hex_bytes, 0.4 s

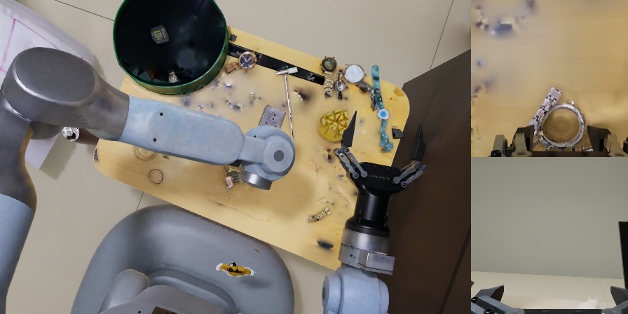R 251 706 96, 19 -3 98, 98 -1 -19, 103. L 27 1038 50, -10 99 3, 92 10 -38, 54. Camera 1056, 1 100 4, 100 -1 0

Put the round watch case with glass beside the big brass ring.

8008008008008008000008028067FC8008008007CC
